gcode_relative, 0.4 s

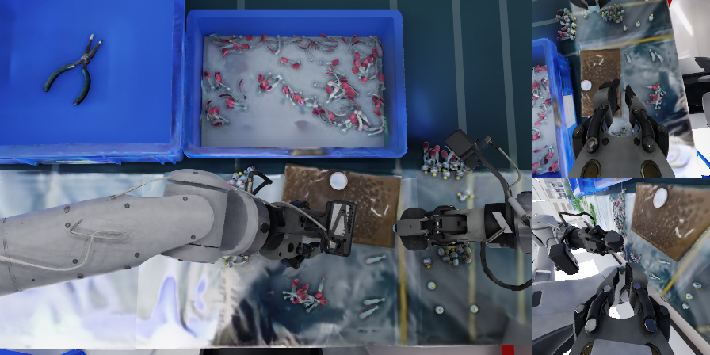R 286 -188 140, -1 86 -50, -1 -50 -86, 10. L 271 -83 88, -7 -71 -70, -99 14 -4, 8. Camera 236 2 898, 16 0 -99, 1 -100 0

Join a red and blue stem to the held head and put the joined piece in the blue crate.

T1 G91 G1 X13.7 Y52.6 Z9.9 A0.0 B0.0 C0.0 S0.0
T2 G91 G1 X19.0 Y29.1 Z17.5 A-11.9 B2.1 C3.1 S0.0
